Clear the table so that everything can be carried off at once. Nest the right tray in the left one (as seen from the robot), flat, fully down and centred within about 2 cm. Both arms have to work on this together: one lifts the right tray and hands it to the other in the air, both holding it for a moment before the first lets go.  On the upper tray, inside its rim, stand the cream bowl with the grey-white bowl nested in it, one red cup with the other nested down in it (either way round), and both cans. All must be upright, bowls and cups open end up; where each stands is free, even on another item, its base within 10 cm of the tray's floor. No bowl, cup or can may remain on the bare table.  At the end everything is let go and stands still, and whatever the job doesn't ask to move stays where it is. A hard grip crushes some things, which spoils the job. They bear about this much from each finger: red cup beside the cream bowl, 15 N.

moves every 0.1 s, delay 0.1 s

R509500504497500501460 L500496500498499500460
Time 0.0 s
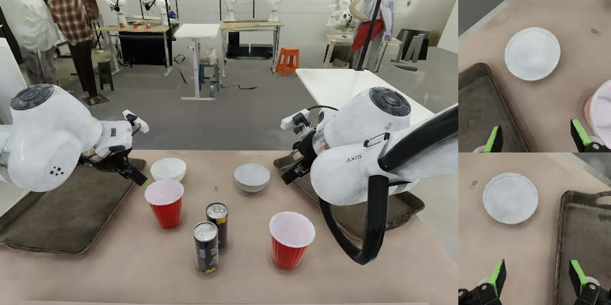C533 R547613395479584550580485558084e597507269 L436617394517587546583512445084e389506272

R518500508495500502460 L500491500497497501460
R526499514492500502460 L500484500495495501460
R526500515491500503460 L499480499494494502460
R526500515491500503460 L499479499492494502469
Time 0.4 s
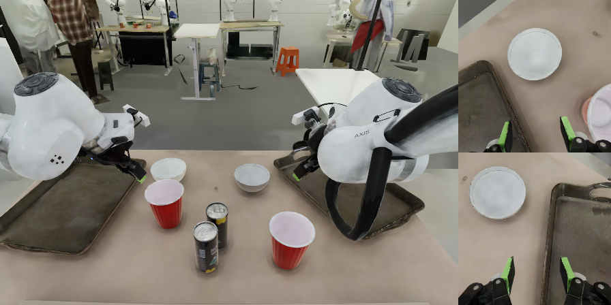C533 R555614398478587543581491559058e599507272 L436613394514590542585510449057e389506270

R527499515492499503466 L499478500492494502479
R527500514491499503475 L500478500492494502489
R528500515491500503484 L499479499493494502500
R528500516491500503493 L499479499492494502500
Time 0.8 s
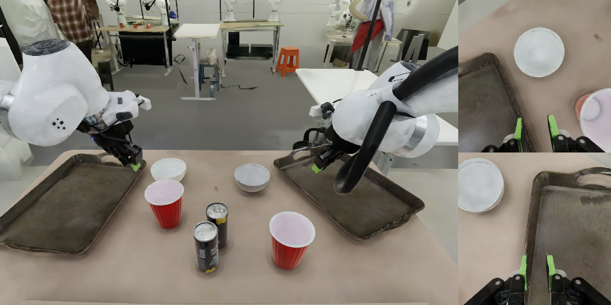C533 R567614404474591532581502559023e601507277 L436604393509594532589507455030e389506268

R527500515492500503500 L499479499492493502500
R528500515491500503500 L500480500492493502500
R529501515491500503500 L501482499493494501500
R527502515491499503500 L499483499493494501500
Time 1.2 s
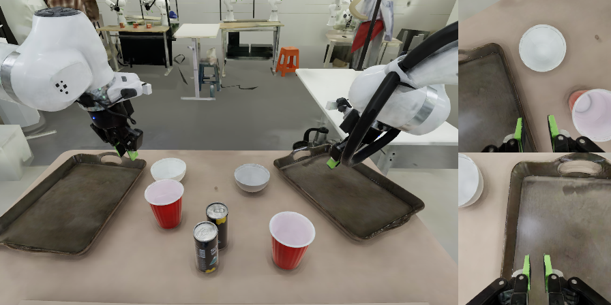C533 R579614409471593520581513557019e599508286 L435596393504597522593504464030e390506269

R527502516492499504500 L499482498492494501500
R528503515492500504500 L500483497491493501500
R529503515492500504500 L501484497492493501500
R528505515491500503500 L500487496492494501500
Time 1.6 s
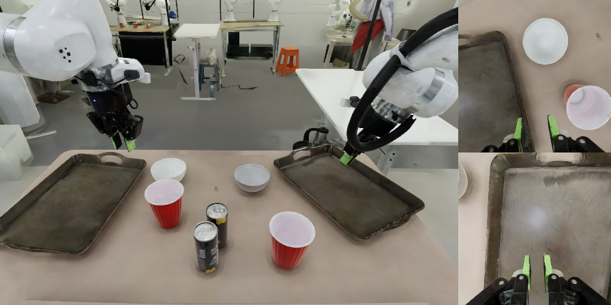C533 R591616415466594509580523555019e597511299 L435589392501599512596502473030e391506273

R527505516491500503500 L499488495492494501500
R527505516492500504500 L499493495493495500500
R528505515492500504500 L500496495495496500500
R528505515492499504500 L500499496497497500500
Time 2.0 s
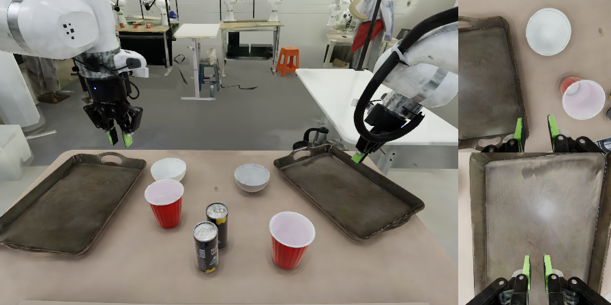C533 R603618421462593497579534551019e596518313 L434585390500600501598501480030e392506276

R527506516492499504500
R527506516492500504500
R527506515492500504500
R515502510495500503500
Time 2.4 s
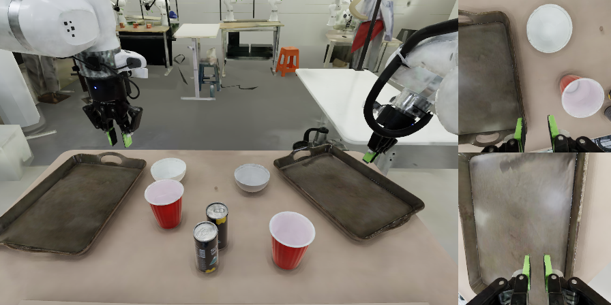C533 R615622426458590486577543547019e599528328 L434585389500600500598500482030e392506277

R512501509496500502500
R512501508496500501500
R516502509495500502500
R513504508496500502500
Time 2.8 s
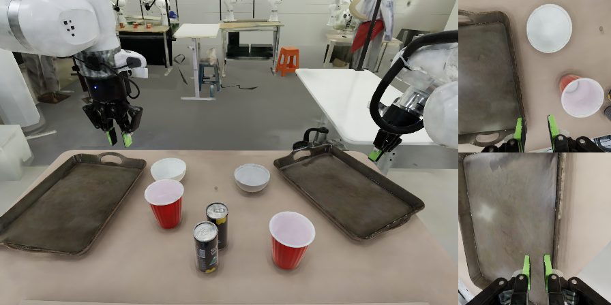C533 R621623429456587480576548544019e604537336 L434585389500600500598500482030e392506277

R508501506498500502500
R506498505498500501500
R507500504
R507501504498500501500
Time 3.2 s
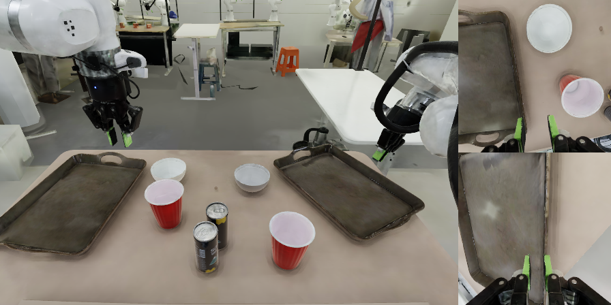C533 R625624431454586477575551542019e608544340 L434585389500600500598500482030e392506277

R505501504
R505500504498500501500
R505500504
R502499503
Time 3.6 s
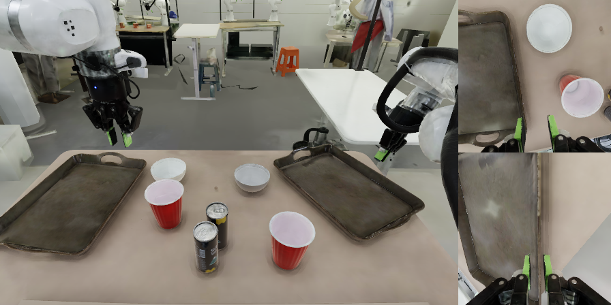C533 R627625432453585475574553541019e611549343 L434585389500600500598500482030e392506277

R500499502
R498499500
hold
hold
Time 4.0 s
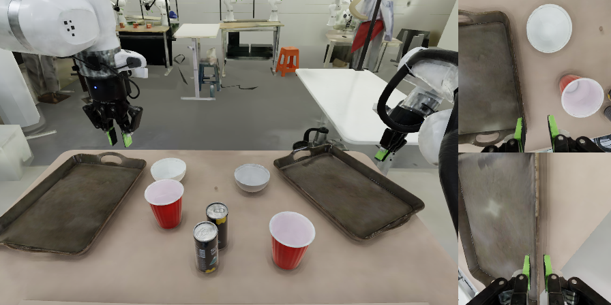C533 R627625433453585475574553541019e612551344 L434585389500600500598500482030e392506277

hold
hold
hold
hold
hold
